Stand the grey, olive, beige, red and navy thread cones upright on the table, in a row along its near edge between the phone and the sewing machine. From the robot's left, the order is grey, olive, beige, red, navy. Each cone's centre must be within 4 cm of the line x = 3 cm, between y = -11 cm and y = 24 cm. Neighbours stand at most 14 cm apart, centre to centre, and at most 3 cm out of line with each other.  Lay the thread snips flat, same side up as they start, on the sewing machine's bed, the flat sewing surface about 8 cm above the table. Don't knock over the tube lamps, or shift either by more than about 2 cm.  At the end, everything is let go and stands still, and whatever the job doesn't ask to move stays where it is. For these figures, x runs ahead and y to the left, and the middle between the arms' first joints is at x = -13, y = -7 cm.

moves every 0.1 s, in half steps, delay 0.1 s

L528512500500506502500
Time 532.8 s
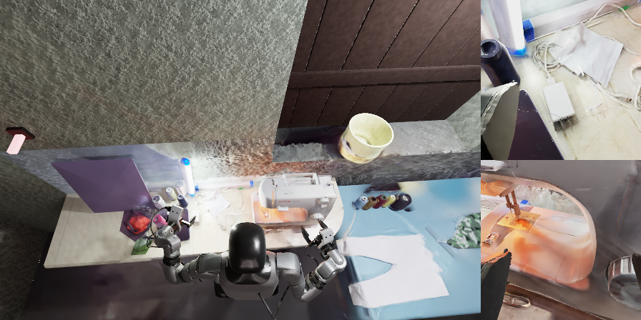C560 R579753319461524589592503539080e566762252 L443760332535558573592491463080e438757268

L556522501500510504500
L558520503500512504500
L560520503500512506492
L568526502500514506492
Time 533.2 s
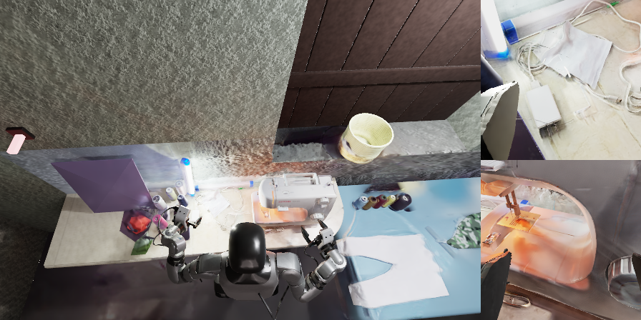C560 R579753319461524589592503539080e566762252 L452763332538559571590492458077e440760269

L572526500500514504500
L560522501500512506500
L548518499500510506500
L542516500502510504500
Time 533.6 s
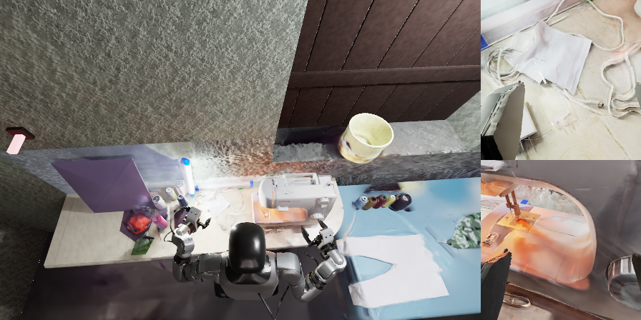C560 R579753319461524589592503539080e566762252 L463768332542560568587495451072e443762270

L538512498502510502500
L540510496502510500500
L540508496502510500500
L538506498502510500495
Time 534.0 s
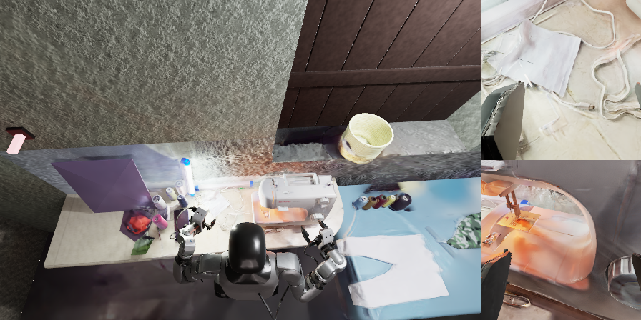C560 R579753319461524589592503539080e566762252 L468770332544560567585495448072e443762269

L538508498502510502495
L544512493502512502495
L551514489502514502500
L561516486502518500500
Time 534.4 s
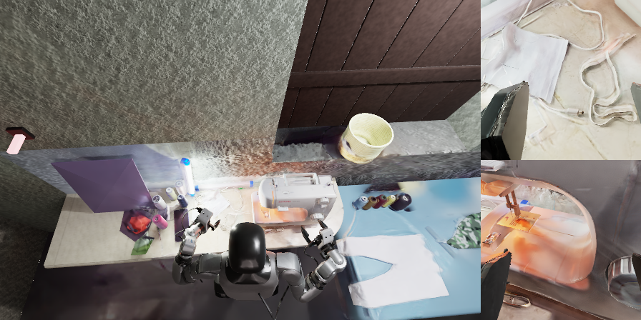C560 R579753319461524589592503539080e566762252 L475773331546561565583497444066e442761268

L569516484504520498500
L569516482504520498500
L569514480504520498500
L567514480504518496500
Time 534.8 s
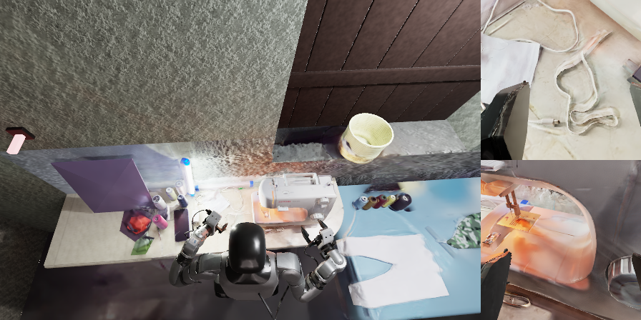C560 R579753319461524589592503539080e566762252 L485776328552560561576499435066e440759267

L567514476502518494500
L565514474502518494495
L561514474504518496495
L559512475506518498500
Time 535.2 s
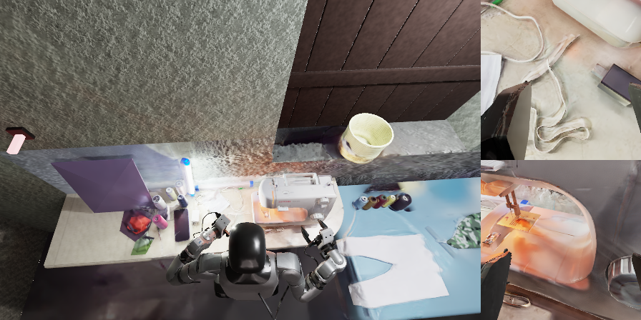C560 R579753319461524589592503539080e566762252 L495779324560558555569497428061e438757268

L559512475504518498500
L559512473504518496500
L557514473502518496500
L563516472504520496500
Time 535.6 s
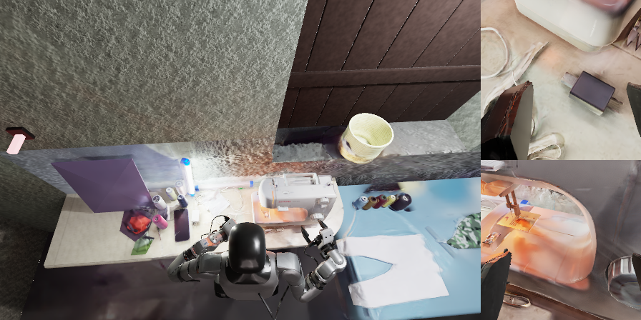C560 R579753319461524589592503539080e566762252 L505782320566557550562498421061e440759272

L570516472504522496500
L578522467504522496495
L582522467502522496495
L557516477502516498500e524518527
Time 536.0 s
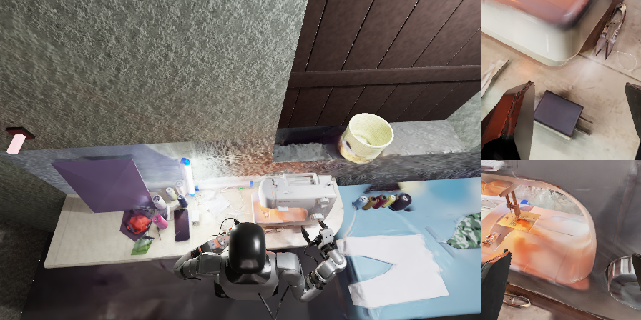C560 R579753319461524589592503539080e566762252 L517785316573554543552498414057e445764276

L555516481502514498500e528516528
L557518483500514498500
L565516484500514496500
L545510487502510498500
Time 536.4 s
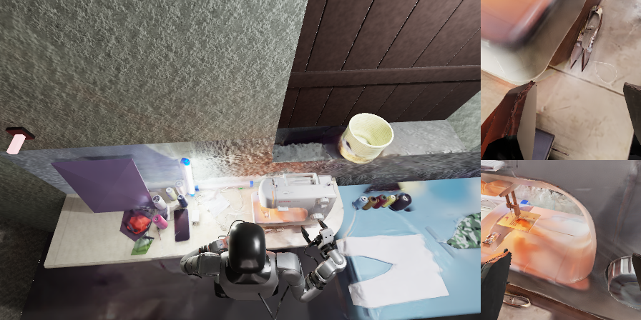C560 R579753319461524589592503539080e566762252 L526789314576554537545498411057e450767280

L538508492502508500500
L534504496502506498500
L536502496502506498500
L528502494
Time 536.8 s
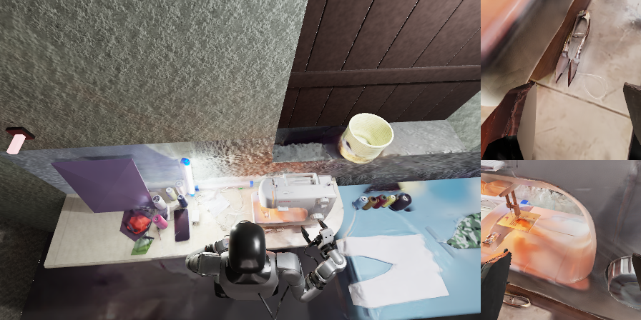C560 R579753319461524589592503539080e566762252 L531791313576555535543498410057e455769282

L528496496502504498500
L522496497
L522496497502506498500
L522496497504506498500
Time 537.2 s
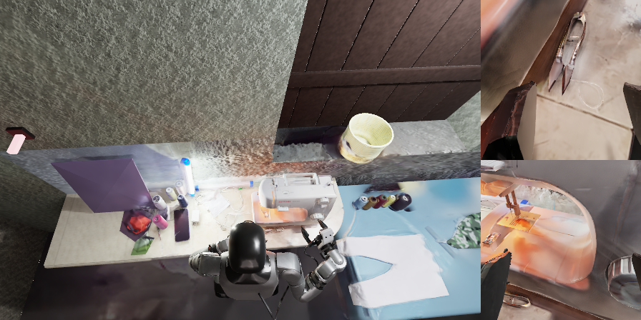C560 R579753319461524589592503539080e566762252 L534792313576555534542498409057e458770283

L524496497504506496500
L522492495502504496500
L516490495502504496500
L512488495
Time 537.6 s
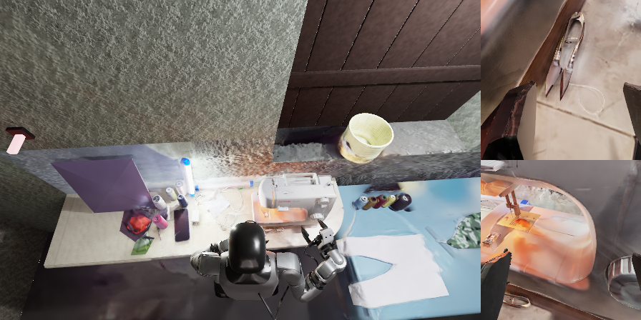C560 R579753319461524589592503539080e566762252 L536793314577555534541498409057e459770284

L510490495
L510488495
L510488495
L508490496
L506492498
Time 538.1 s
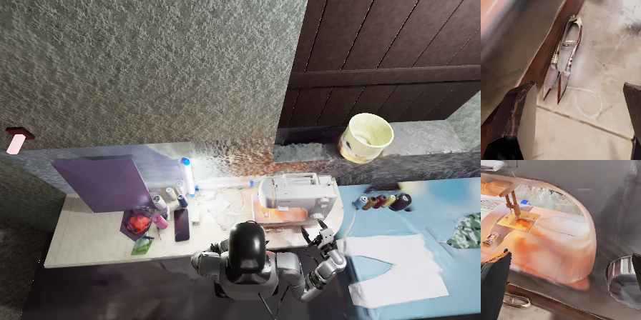C560 R579753319461524589592503539080e566762252 L537793313577554533540499408057e460771284

L504494500
L502494500
hold
hold
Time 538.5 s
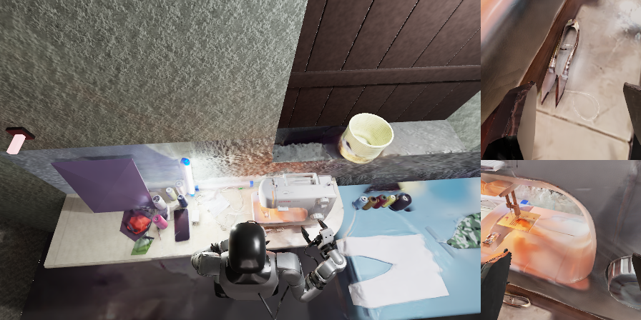C560 R579753319461524589592503539080e566762252 L537792313578554533540499408057e460771285

hold
hold
L506518502500496500511
L512536503500494500511
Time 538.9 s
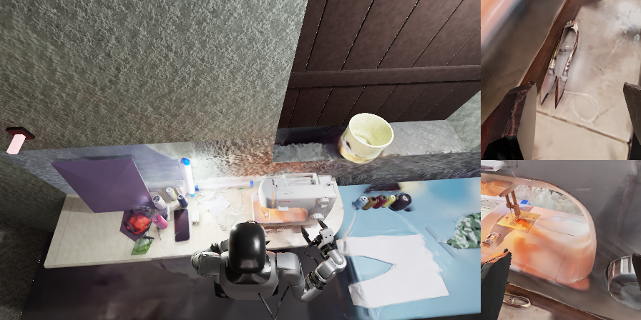C560 R579753319461524589592503539080e566762252 L538792313578553533540499408061e460771284

L516552505500492500519
L516556505500492502513
L520542503500494502507
L524528503
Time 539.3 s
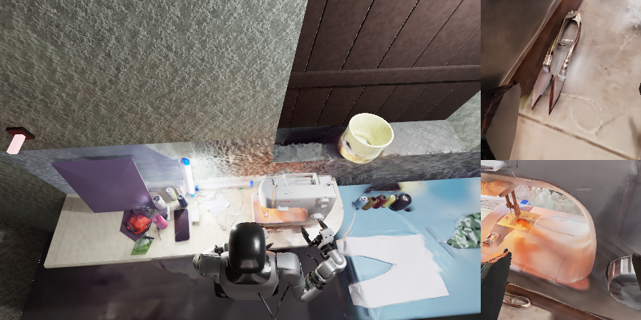C560 R579753319461524589592503539080e566762252 L542800314577553536543498410079e463772283

L526518502
L526512502
L526508502
L526506502
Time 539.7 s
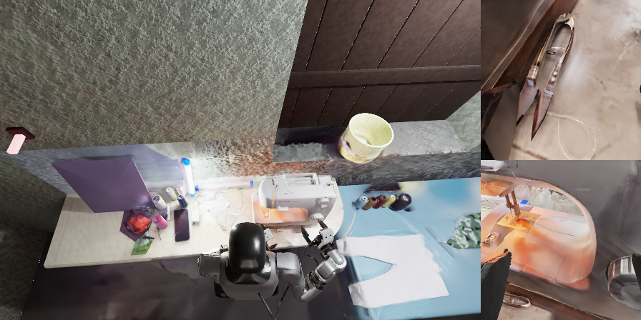C560 R579753319461524589592503539080e566762252 L547801314577553536544498410079e468773283

L516506501
L504508502
L498506500500500502460
L498506500500500502460
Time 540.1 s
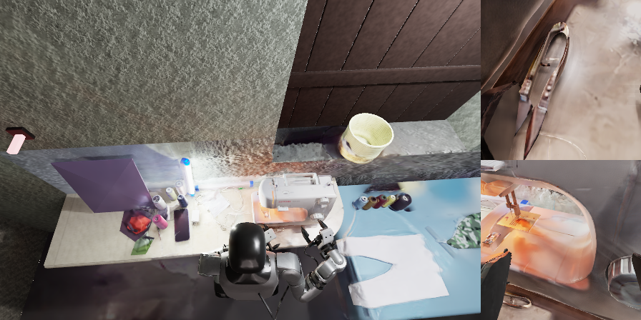C560 R579753319461524589592503539080e566762252 L549801314577553537544498410065e471773283

L500506498500500502460
L500506498500500502460
L500504498500500502467
L500504498500500502480
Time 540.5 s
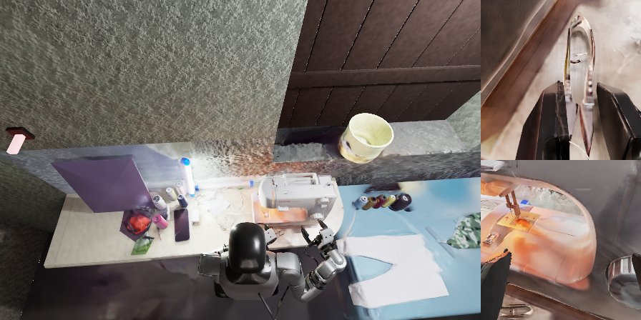C560 R579753319461524589592503539080e566762252 L549802314576553537544499410021e471773283

L500504498500500500480
L498502498500500500480
L496478496498504500490
L494452492498510500490
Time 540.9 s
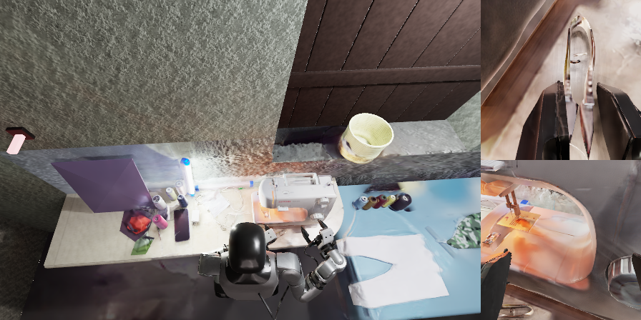C560 R579753319461524589592503539080e566762252 L549802314576554537544499410021e471773284

L484412499500508496490
L478386505503504490490
L473388510503500490490
L471396514503498490490
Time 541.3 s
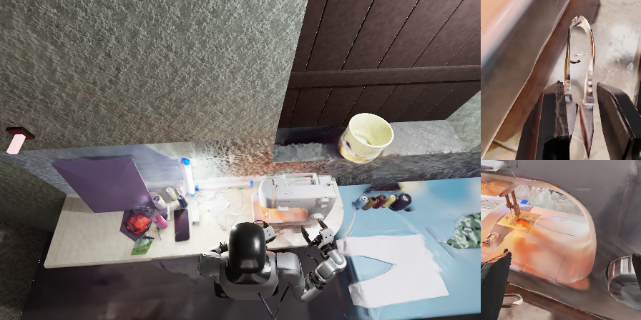C560 R579753319461524589592503539080e566762252 L546786314579551534540499409021e470772287

L480434509502498494490
L490466505
L498490502
L502490502
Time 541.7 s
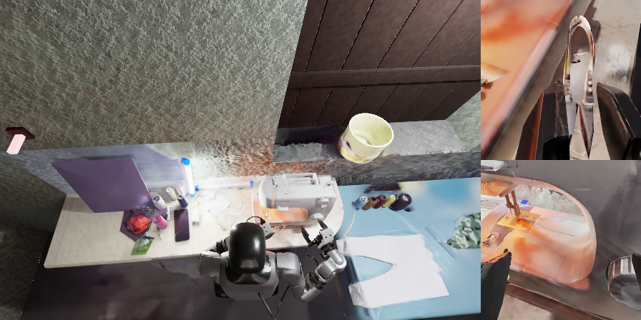C560 R579753319461524589592503539080e566762252 L543779315579551535541499409021e471772288

L504490502
L502490502
L502492502
L502494502
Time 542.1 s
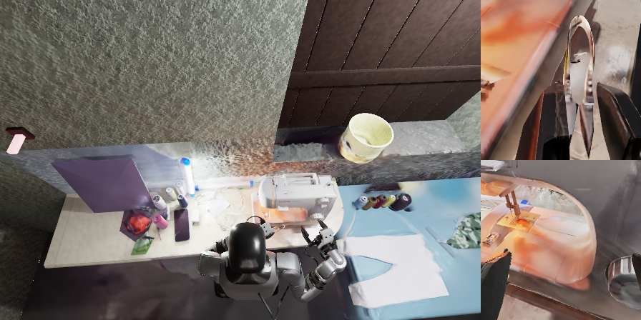C560 R579753319461524589592503539080e566762252 L543778315579550535541499409021e471772288

hold
hold
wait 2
L473494512500492502490
L445486523498484504490
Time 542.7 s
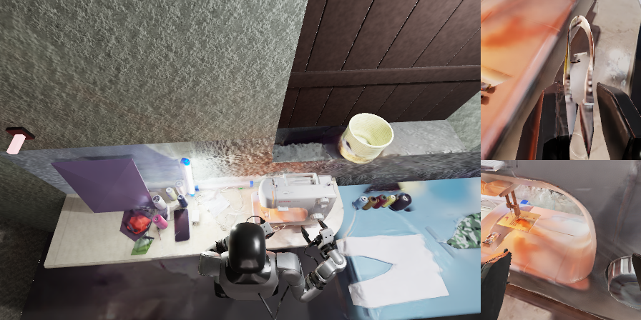C560 R579753319461524589592503539080e566762252 L542777316579549536542499409021e471772288

L453490519498486504490
L459494516498486504490
L461494516498486504490
L455492521498484504490e492498502
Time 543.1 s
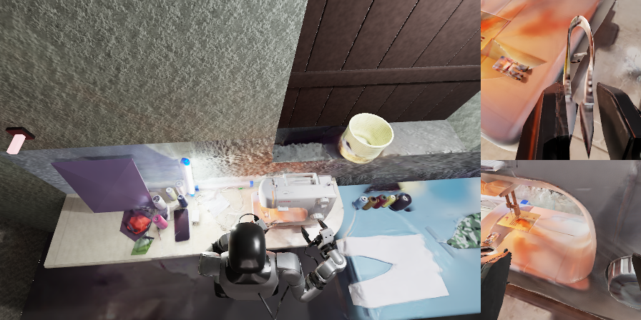C560 R579753319461524589592503539080e566762252 L534774320575550543551499414021e470772287

L453494521496484504490e490498507
L459498520496482504490
L463498524496478504490
L471502526496476502490
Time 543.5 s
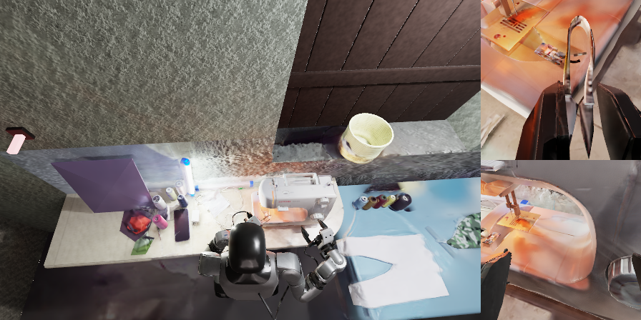C560 R579753319461524589592503539080e566762252 L527772325568551553561500421021e470772287

L477506525494474502490
L486512533496466502490
L492520535496462502490
L498528538498460504490
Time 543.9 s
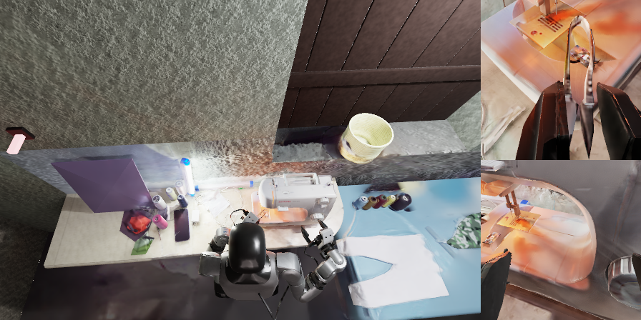C560 R579753319461524589592503539080e566762252 L525773330558552563575498434021e473773287

L500530540498462504490
L506536534500472504490e492498504
L506542530500482504490e480498507
L507532516500492502490
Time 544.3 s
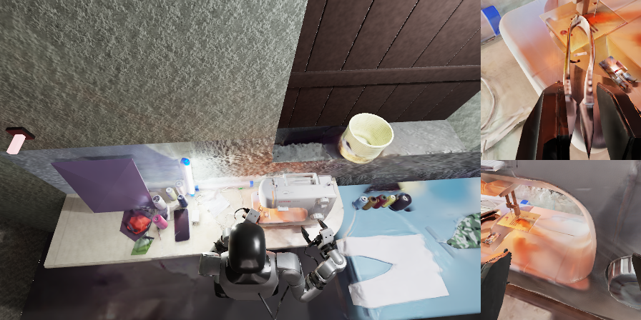C560 R579753319461524589592503539080e566762252 L525778337544553573586499449021e474773286

L504516508
L500506502500500502514
L496506500498500504511
L496506498498500504508
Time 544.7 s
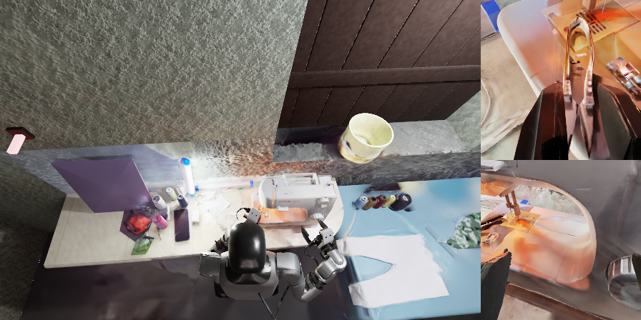C560 R579753319461524589592503539080e566762252 L526780338543552574587498450030e472773286

L498506498
L500504498
L500504498
L493488490
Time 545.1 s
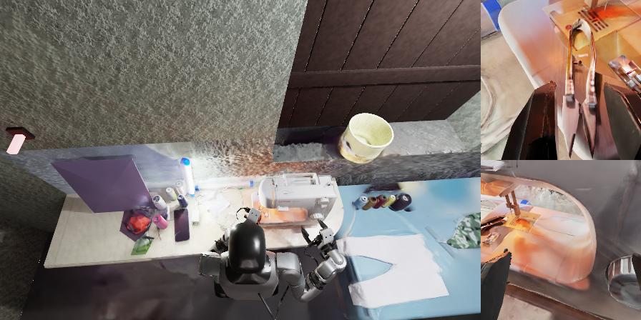C560 R579753319461524589592503539080e566762252 L525780338542553573587499451030e473773286

L489470481
L467448478510500493500
L447440479518500491500e457500490
L439442485522500491527e431494492
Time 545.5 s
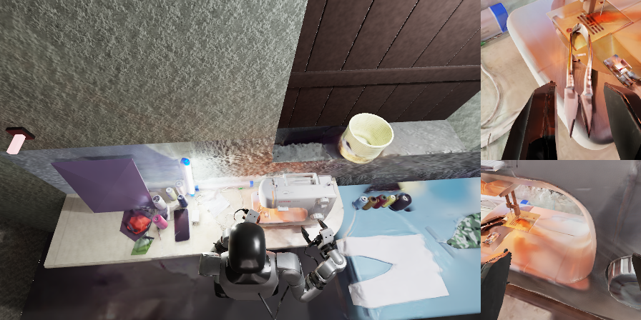C560 R579753319461524589592503539080e566762252 L520774335542550576587500451030e471773284

L447444487519502487527
L469464492511502489515
L488480497506500492500
L500492500
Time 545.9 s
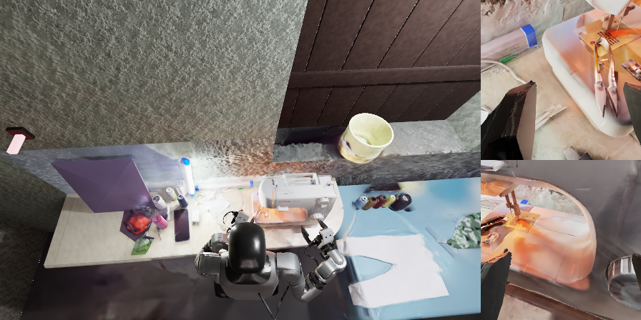C560 R579753319461524589592503539080e566762252 L513767333545541579587500450057e463772283

hold
hold
hold
L492502504498496498500e496500496
L477512517494490494500e491500490
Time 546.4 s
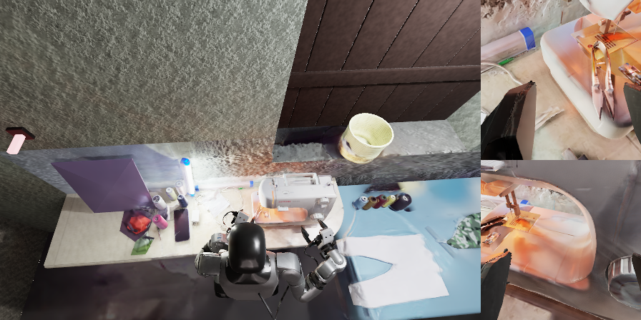C560 R579753319461524589592503539080e566762252 L513767333545541579587499451057e462772282

L456524535487478489500e483498479
L425536554483466487500e476498469
L394542566485456483500e470494462
L360542570491448482500e465492452
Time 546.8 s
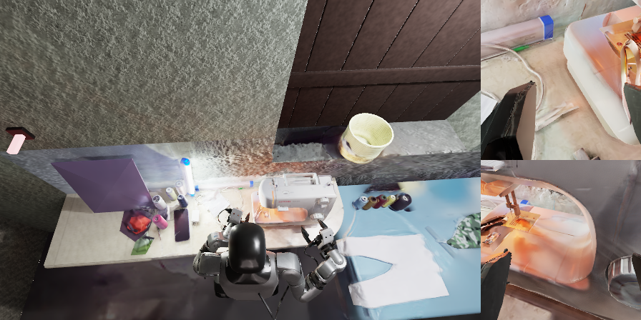C560 R579753319461524589592503539080e566762252 L503773340536545582593487466057e459771277

L328534570501442486500e463486448
L303518561512444491500e463482448
L286504544518446501500e463478448
L283486525525452513500e465474450
